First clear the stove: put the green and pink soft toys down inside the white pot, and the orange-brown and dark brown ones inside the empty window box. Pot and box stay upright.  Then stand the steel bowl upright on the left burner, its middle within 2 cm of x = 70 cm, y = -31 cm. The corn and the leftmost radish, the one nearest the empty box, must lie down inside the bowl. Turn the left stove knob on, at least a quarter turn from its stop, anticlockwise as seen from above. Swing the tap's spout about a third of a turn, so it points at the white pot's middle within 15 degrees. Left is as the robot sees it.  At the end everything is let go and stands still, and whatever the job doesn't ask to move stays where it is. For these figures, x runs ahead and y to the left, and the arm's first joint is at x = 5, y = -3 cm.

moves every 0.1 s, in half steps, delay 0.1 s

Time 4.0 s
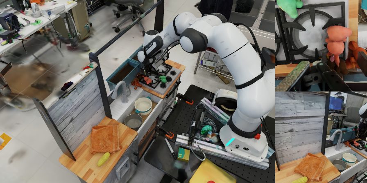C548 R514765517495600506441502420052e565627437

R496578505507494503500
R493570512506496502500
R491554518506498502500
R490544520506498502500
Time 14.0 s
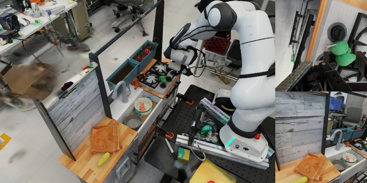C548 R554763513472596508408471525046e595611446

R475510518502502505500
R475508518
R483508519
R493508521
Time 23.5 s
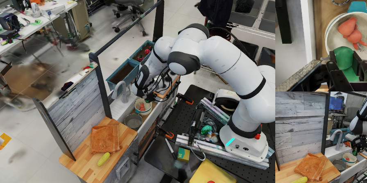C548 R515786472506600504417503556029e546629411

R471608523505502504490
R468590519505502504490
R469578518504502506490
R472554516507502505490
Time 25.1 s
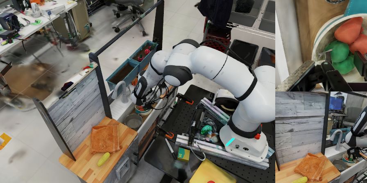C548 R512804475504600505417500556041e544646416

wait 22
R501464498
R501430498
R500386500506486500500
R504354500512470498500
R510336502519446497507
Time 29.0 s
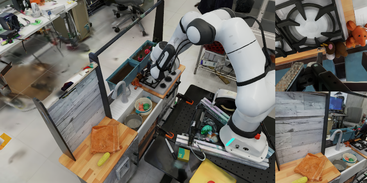C548 R514759518474591533424502435064e572619438

R465526516506494502500
R469522511
R481520516
R489518517
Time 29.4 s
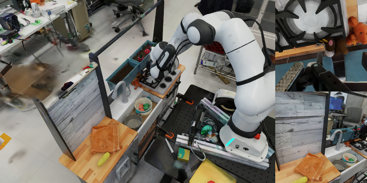C548 R511760518473590533426502433064e573622440

R498514516
R501506513
R503500508
R501496503
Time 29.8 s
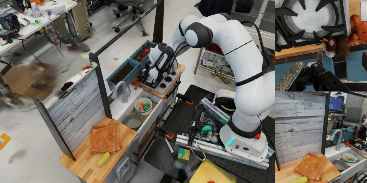C548 R510763521472590535426503433064e572625441

R501494498
R502496496
R502496494
R504498495
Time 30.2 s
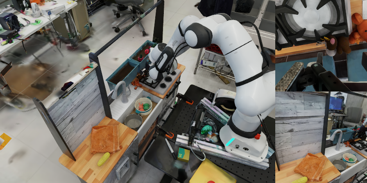C548 R510763521472589535426503433064e572626441

R504498495
R504498495
R504498495
R504498495
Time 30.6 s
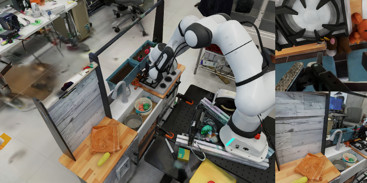C548 R510763521472589535425503434064e571625441

R504498495
R504498495
R504496495
R502496496
R501496498
R501496498
hold
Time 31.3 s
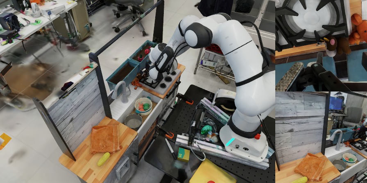C548 R510762521472590535425503434064e572625441

hold
hold
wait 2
R487524510500506500500
R477548519501514498500
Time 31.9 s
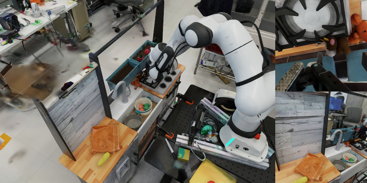C548 R510762520473590535425503434064e570626440

R470568526501514498500
R460582533501512498500
R461586538501506498500
R469584544
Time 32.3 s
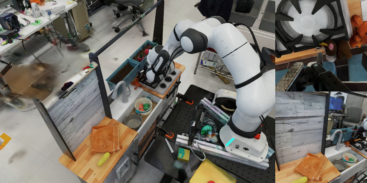C548 R507769521476590536421504439064e566631439

R475574544
R479564541
R482548534
R485534526
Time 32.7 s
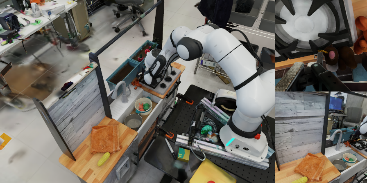C548 R505776525477590537421504439064e564639440

R490526520
R491520516
R494520515
R495520513
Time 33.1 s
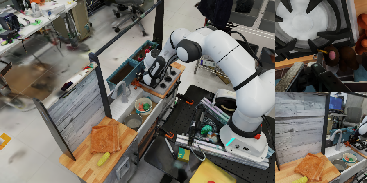C548 R505777526477590537421504439064e564642440

R495518513
R495512511
R497506507
R497500503
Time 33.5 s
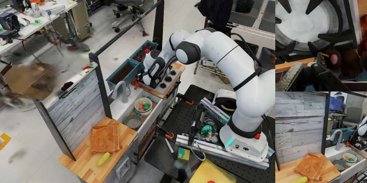C548 R504780527477590537421505439064e564645440

hold
R499496497
R500496496
R500498496
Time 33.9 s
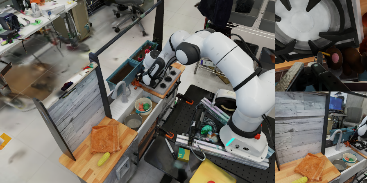C548 R504780528477590537420504440064e564646441

R500498496
R502498496
R502498496
R503498497
R503498497
R503498497
R503498497
R502498496
R502498496
R502498496
R503498497
R503496497500500500460
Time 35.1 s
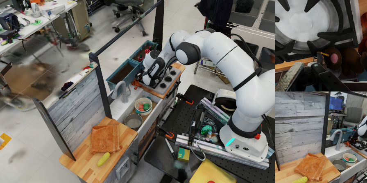C548 R504780527477590537420504440064e565646441

R503496499500500500460
R501496498500500500460
R500498500500500500460
R500498500500500500460
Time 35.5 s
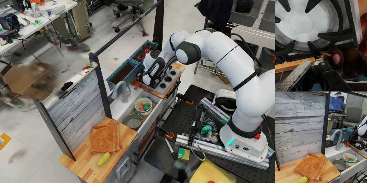C548 R504779527477590537420504440047e565645441

R500500500500500500460
R500500500500500500460
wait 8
R512478492
R525456482
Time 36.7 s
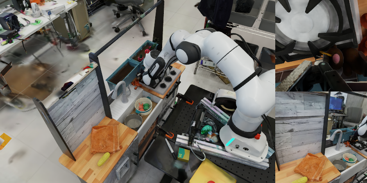C548 R504779527477590537420504440047e565643441

R542420472501494503490
R555392462500488504490
R551358450498480504490
R546334441498476504490
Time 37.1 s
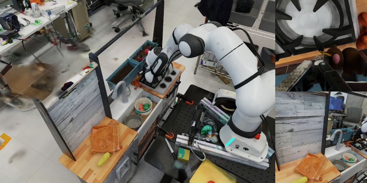C548 R509768524474590536422502437047e570631441

R520318437498474504490
R499312435498474504490
R459334446496476500490
R428358464493480495490
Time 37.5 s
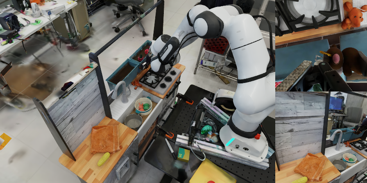C548 R507742517467589531430499429047e579611438

R391408496489486489490
R365452524489492485490
R362504547491498485490
R368542558494502489490
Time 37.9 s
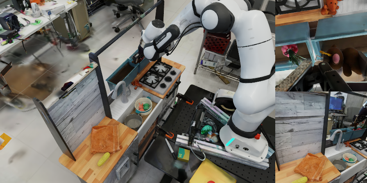C548 R492727514471593523435498424047e579606434

R405588556496504494490
R440616551
R469628544503506499490
R484624539504506500490
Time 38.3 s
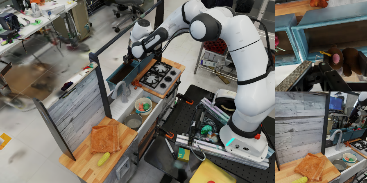C548 R483739516475595519435498424047e571616436

R486604533506504502490
R486588529507504503490
R484558528507504503490
R483534530509504504490
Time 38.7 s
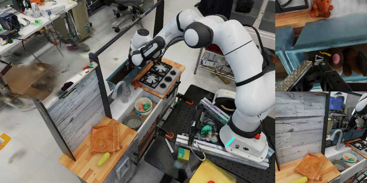C548 R484752516475595518435497424047e569625439

R482516529509502504490
R482508527507502503490
R483508525507502503517
R486510524507502503517
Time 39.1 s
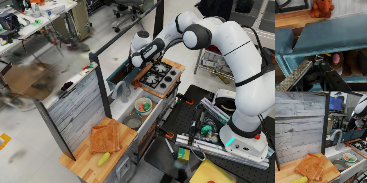C548 R483752517475595519435498424047e568628439

R487512521506502502517
R491512516504502502511
R494508508
R498502506
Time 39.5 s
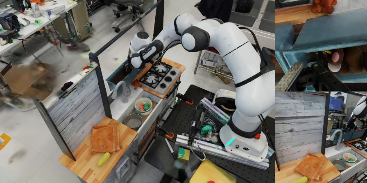C548 R481754520474594521434499425064e567630439

hold
R502496501
R503496499
R503498497
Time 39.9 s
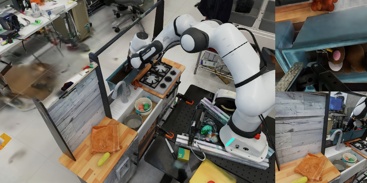C548 R481754520473594522434499425064e567631439

R504498495
R504498495
R504498495
R504498495
R504498495
R504498495
R504498495
R504498495
R504498495
R504498495
R503498497
R503498497
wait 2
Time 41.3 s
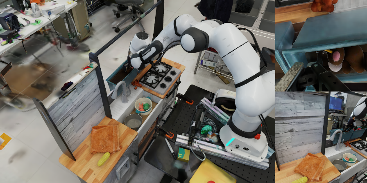C548 R481754520474594522434499425064e567631439

hold
hold
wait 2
R507474494
R513446488
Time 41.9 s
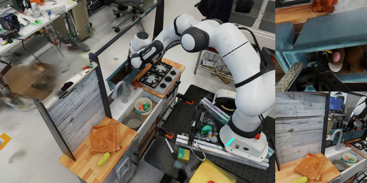C548 R482754520474594522434499425064e568628439

R532416474
R548394461502502501500
R582412438506508502500
R607438419511512505500
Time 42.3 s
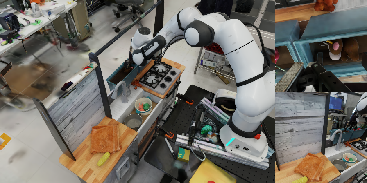C548 R486742517474594523433500426064e570618436

R616498412515516506500
R613544410517518507500
R568590435517518507500
R522620462518518508500
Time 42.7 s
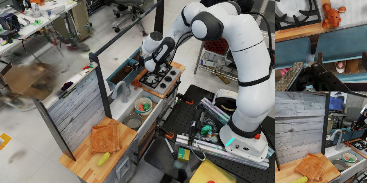C548 R503745506474591531427503432064e569610430

R483638489520516510500
R461652510523518512500
R459616522520512508500
R461574532517506507500
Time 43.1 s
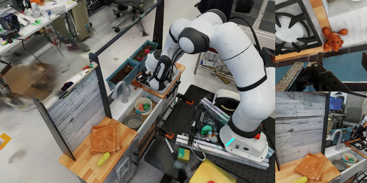C548 R504764500475589539421505439064e559619426

R464534535513502505500
R470508537508500506500
R475498535509500504500
R479500526507500503500
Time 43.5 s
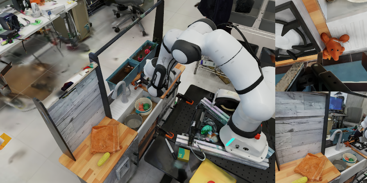C548 R502767502474587542420505440064e554627425

R482506517
R488510508
R492510503
R497506501
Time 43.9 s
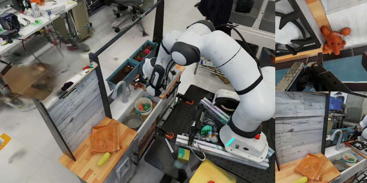C548 R500768504474586544420506441064e553629425

hold
R502496501
R502494501
R503494499
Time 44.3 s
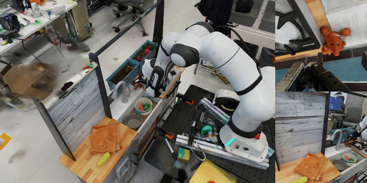C548 R500768505474586544420506440064e553631424

R502496496
R502496496
R502496496
R502496496
R502496496
R502496496
R502496496
R502498496
R504498495
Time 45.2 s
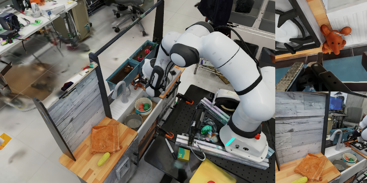C548 R499768505473585545420506440064e553630424

R504500495
R504500495
R504500495
R502500496
hold
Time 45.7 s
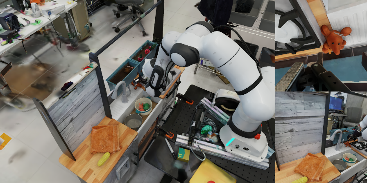C548 R500768505474586544420506440064e553630424

hold
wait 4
R496526509498498504500
R491548518500498506500
R486566529500498506500
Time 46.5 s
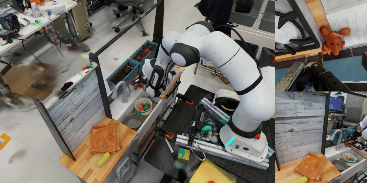C548 R500769504473586543420505440064e553631425

R479578541502498505500
R470578546502496505500
R467576545503496503500
R468568541503496503500
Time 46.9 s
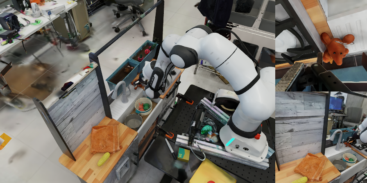C548 R499777507473586543420504440064e554638428

R470558537
R474544531
R480532522
R484524517
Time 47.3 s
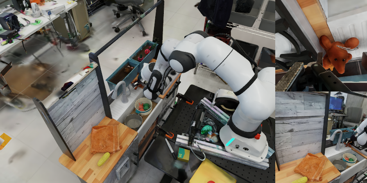C548 R497782510472586543420504440064e554644430

R488520514
R490520513
R493520512
R494518510
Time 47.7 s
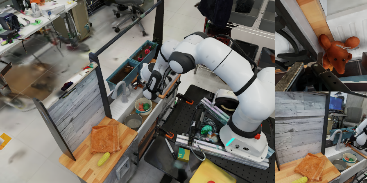C548 R496783511472586543420504440064e554646430

R494512508
R494506504
R495500502
R496496498
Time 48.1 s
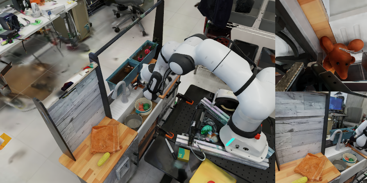C548 R496785512471585543421504439064e555649431

R499496497
R502496496
R503498497
R503498497
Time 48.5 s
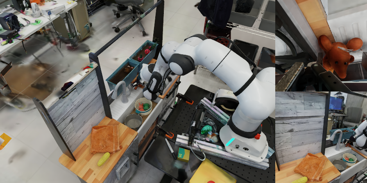C548 R495785512471585543421504439064e555649431

R503498497
R503498497
R503498497
R503498497
R503498497
R503498497
R503498497
R502496496
R501496498
R501496498
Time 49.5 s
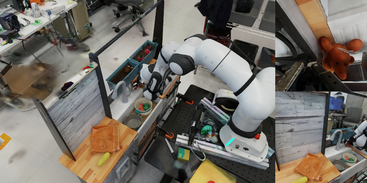C548 R495785512471585543421504439064e555649431

R500494500
R500494500500500500460
R500496500500500500460
R500498500500500500460
R500500500500500500460
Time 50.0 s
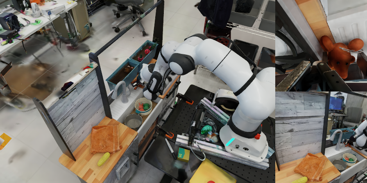C548 R495784512471585543421504439041e555649431

R500500500500500500460
R500500500500500500460
R500500500500500500460
R500500500500500500460
